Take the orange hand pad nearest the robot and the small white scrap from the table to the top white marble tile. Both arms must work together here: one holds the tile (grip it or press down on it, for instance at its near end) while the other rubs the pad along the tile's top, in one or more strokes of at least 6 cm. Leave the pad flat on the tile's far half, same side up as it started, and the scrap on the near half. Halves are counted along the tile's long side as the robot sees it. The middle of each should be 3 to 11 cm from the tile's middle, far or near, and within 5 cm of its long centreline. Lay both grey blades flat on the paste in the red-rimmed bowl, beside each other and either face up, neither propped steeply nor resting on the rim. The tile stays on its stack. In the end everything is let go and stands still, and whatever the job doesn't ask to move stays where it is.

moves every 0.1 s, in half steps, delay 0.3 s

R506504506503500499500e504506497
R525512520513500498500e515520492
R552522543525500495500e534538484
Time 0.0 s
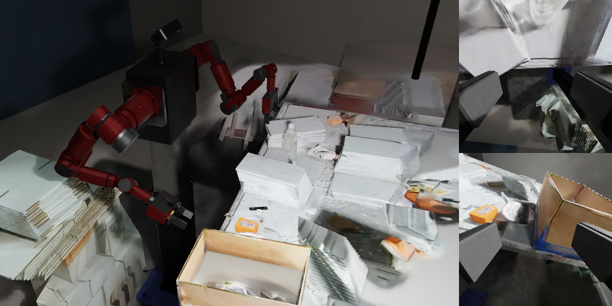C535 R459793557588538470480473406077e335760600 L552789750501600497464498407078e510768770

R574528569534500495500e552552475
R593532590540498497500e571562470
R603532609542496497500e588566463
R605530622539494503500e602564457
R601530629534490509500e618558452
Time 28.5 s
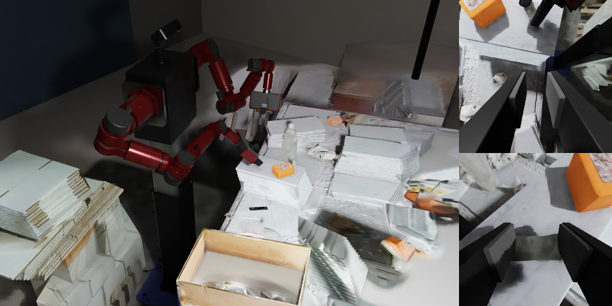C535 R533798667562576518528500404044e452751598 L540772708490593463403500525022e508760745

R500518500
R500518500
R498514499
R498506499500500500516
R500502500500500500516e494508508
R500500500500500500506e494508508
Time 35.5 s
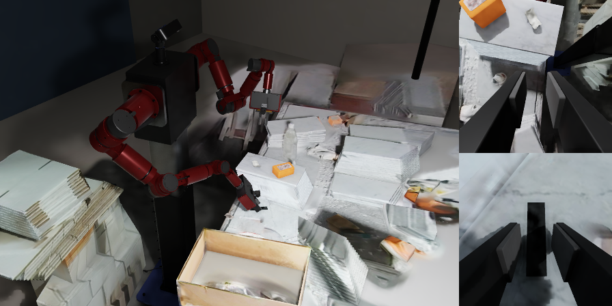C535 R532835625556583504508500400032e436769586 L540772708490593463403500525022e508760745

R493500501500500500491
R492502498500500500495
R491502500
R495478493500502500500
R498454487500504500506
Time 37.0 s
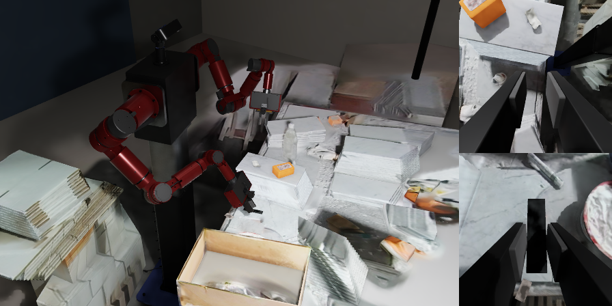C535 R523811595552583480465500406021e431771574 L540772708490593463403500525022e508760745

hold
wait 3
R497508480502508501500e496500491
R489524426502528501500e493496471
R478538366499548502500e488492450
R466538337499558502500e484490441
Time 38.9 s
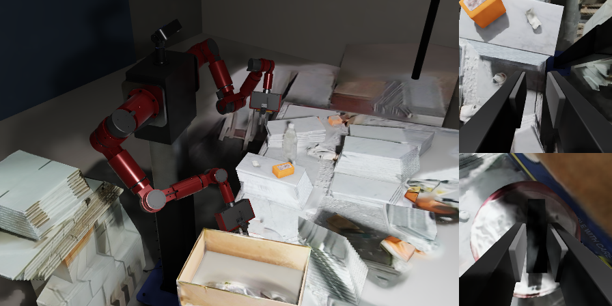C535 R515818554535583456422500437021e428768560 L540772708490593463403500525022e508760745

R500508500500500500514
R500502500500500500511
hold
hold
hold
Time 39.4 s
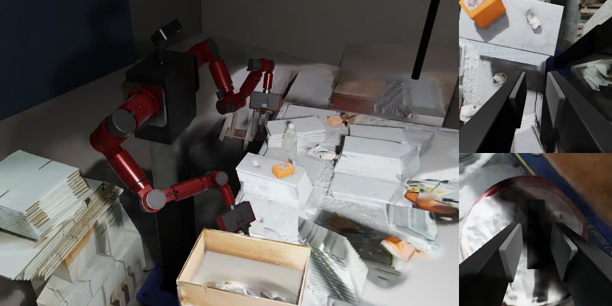C535 R515821554535583456422500437033e428768560 L540772708490593463403500525022e508760745

hold
R498476508502498501500
R497452514
R497454532504494502500
R493462548507490504500
R497480530504494502500
R501496507
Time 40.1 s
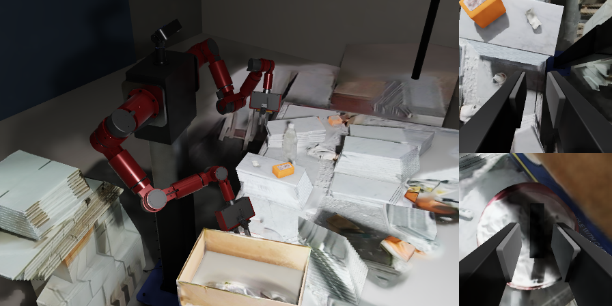C535 R514814558534584458424499436032e429767560 L540772708490593463403500525022e508760745

R500500500
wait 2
R498516529502496501500e502504510
R489554601504492505500e507512542
R472588676506488510500e513518577
R458594711509484509500e512520597
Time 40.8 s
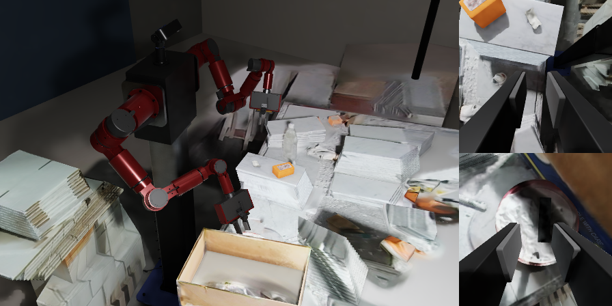C535 R513812564535585461426500433032e430768564 L540772708490593463403500525022e508760745

R451578694510484507500e504516590
R463546625506490506500e502508560
R484516551e500502525
R498502512
hold
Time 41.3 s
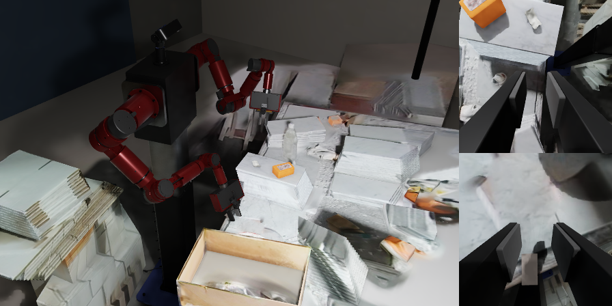C535 R504832608533590471434500425032e432771580 L540772708490593463403500525022e508760745

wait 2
R499502497
R499502497
R500504496
R502504496
R500504496
R499504497
R499504497
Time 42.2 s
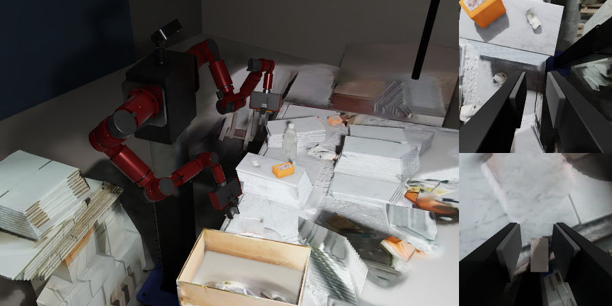C535 R504833609533590471434500425032e432771582 L540772708490593463403500525022e508760745

R500504496
R500504496
R500504496
R500504496
R500502496
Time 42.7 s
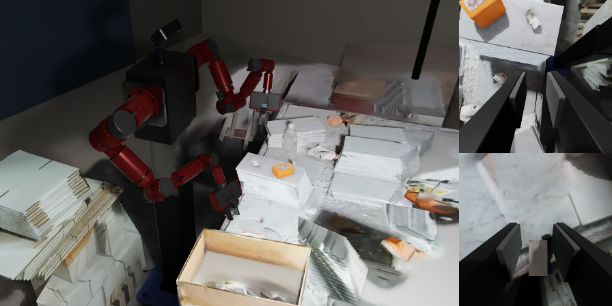C535 R504834608533590471434500425032e432772582 L540772708490593463403500525022e508760745

R498502499
R496502503
R496502503
R498502504
R498502504
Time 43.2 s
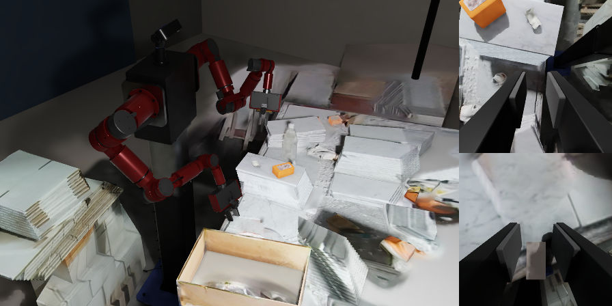C535 R504835608533590471434500425032e432772582 L540772708490593463403500525022e508760745

R496500503
R496500503
R496502503
hold
R496502503
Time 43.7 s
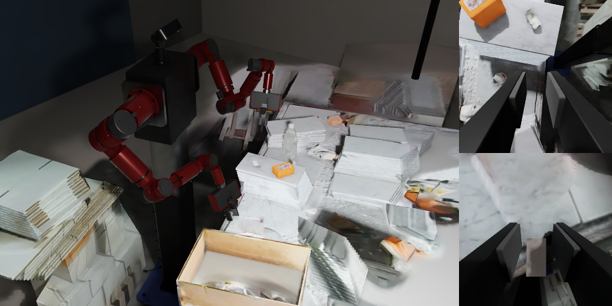C535 R503835609533590471434500425032e431772582 L540772708490593463403500525022e508760745

R500500500
R500500500
R500498500
R500496500
hold
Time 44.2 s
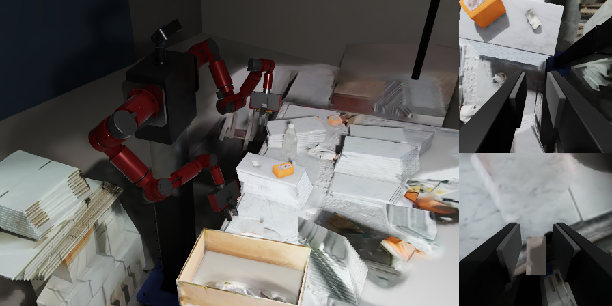C535 R502835609533590471434500425032e431772582 L540772708490593463403500525022e508760745

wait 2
R499502502
R496502503
R495502504498498499491
R494502506498500499491
R493502505500500500490
R493500505502500501491
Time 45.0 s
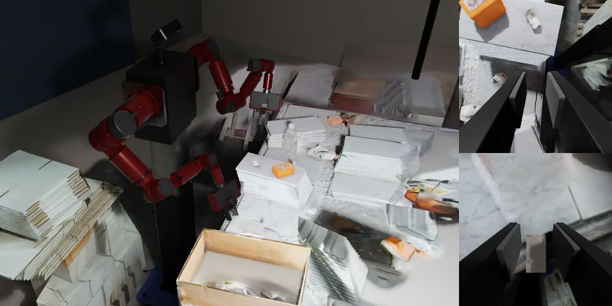C535 R502835609533590471435500424026e431772582 L540772708490593463403500525022e508760745

R493500505500500500495
R494500506500500500495
R498480499500500500495
R502458492500502500505
R517450464501510498500
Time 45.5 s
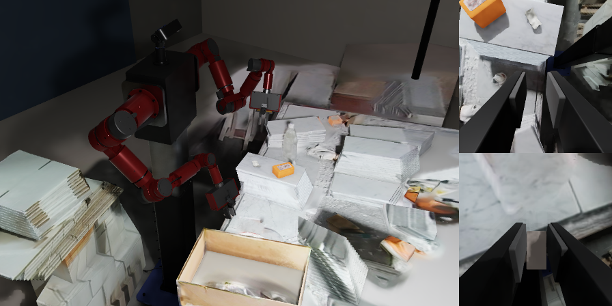C535 R500835611533590471434500425021e430772582 L540772708490593463403500525022e508760745

R530448439501516498500
R536448428500516500500
R536450428500516500500
R528460443501514498500
R521468457499510497500
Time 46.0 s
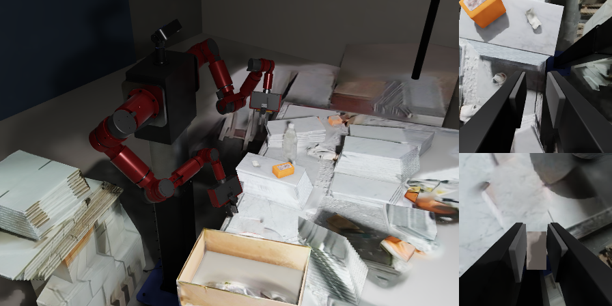C535 R505823600530590468428500431021e434770578 L540772708490593463403500525022e508760745

R510484476
R504496493
hold
hold
hold
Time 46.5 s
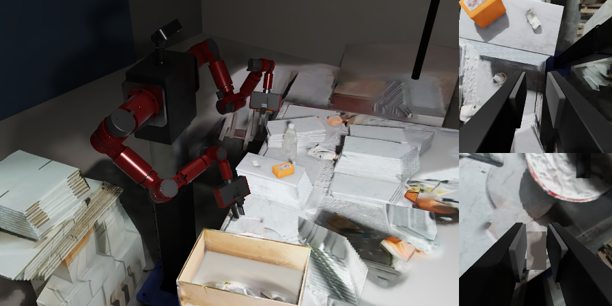C535 R509816590528590466422500437021e438766573 L540772708490593463403500525022e508760745

R512504482e505496496
R539510430501500503500e509486478
R564510375e516474461
R570504342e516468452
R557498347e514470457
R533496395e510480473
R513496459e504492488
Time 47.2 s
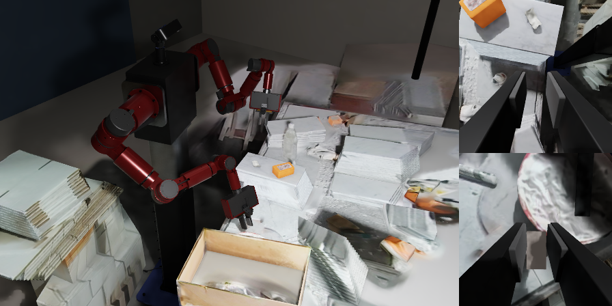C535 R521819568527590467423500436021e439763568 L540772708490593463403500525022e508760745

R502498492
hold
hold
hold
R500508500
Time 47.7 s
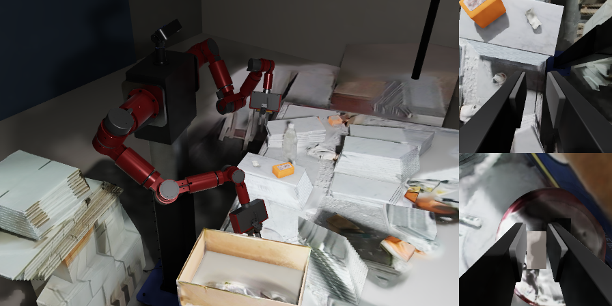C535 R526818555527590466422500437021e441759564 L540772708490593463403500525022e508760745

R500516500
R498516499
R499514502
R499508502500502500514
R500502500500500500511
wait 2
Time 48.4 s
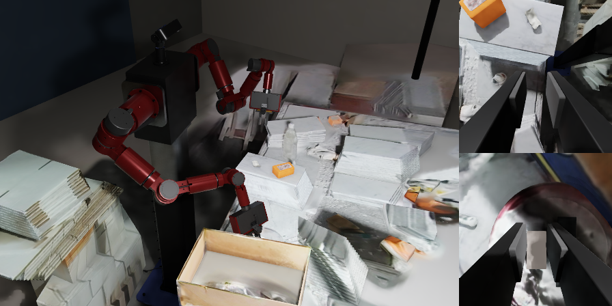C535 R526821554527590466422500437029e441760564 L540772708490593463403500525022e508760745

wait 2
R498476504
R497452505
R488440527
R474434549
R470436561
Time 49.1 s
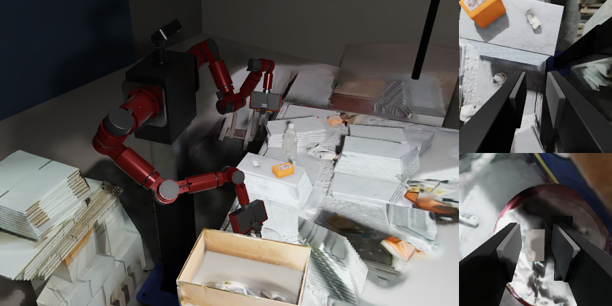C535 R525816555527590466422499437032e441760564 L540772708490593463403500525022e508760745

R468438565
R475450552
R481462540
R492478523
R501494507
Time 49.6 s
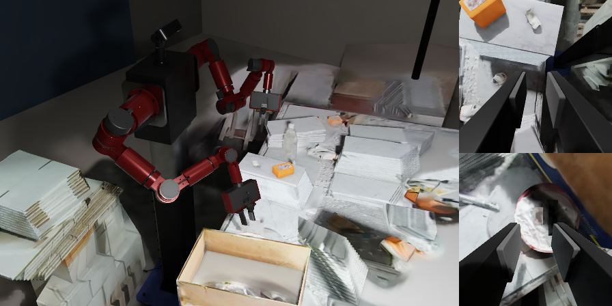C535 R517800569527590466422499437032e441760565 L540772708490593463403500525022e508760745

hold
hold
hold
hold
hold
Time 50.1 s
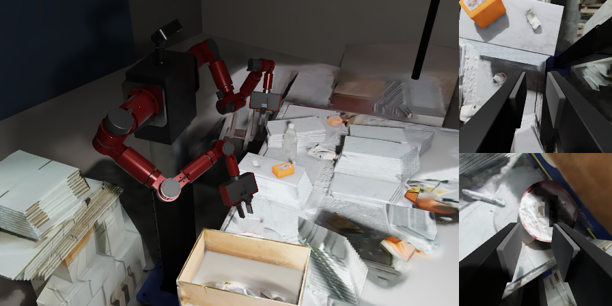C535 R516798572527590466423499437032e442760566 L540772708490593463403500525022e508760745

hold
hold
hold
hold
hold
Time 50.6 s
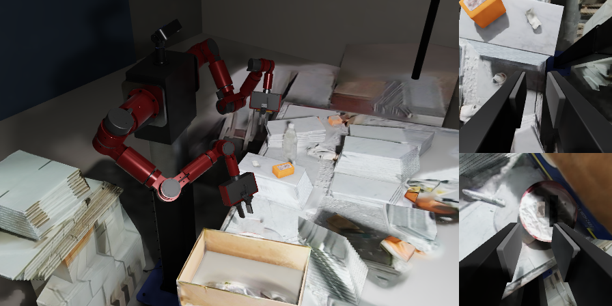C535 R516798572527590466423500437032e442760566 L540772708490593463403500525022e508760745

hold
hold
hold
hold
hold
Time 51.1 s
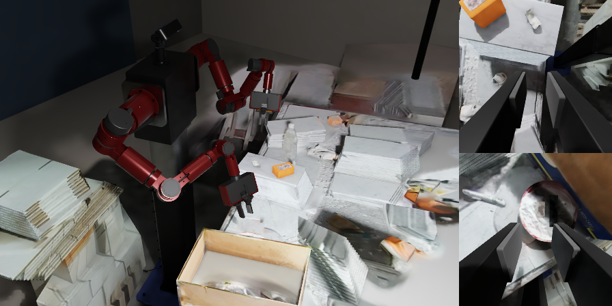C535 R516797572527590466422500437032e442760566 L540772708490593463403500525022e508760745

done
